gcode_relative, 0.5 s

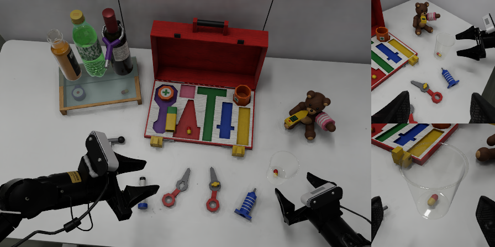R 271 -257 88, 76 47 -45, 52 -85 -2, 86. L 197 72 288, 37 -77 -52, -81 -54 22, 54. Camera 4 -22 954, 42 4 -91, 10 -99 0

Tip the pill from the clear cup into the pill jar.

T1 G91 G1 X0.8 Y0.6 Z-0.5 A-0.2 B0.0 C0.0 S87.0
T2 G91 G1 X0.0 Y0.0 Z0.0 A0.0 B0.0 C0.0 S54.4
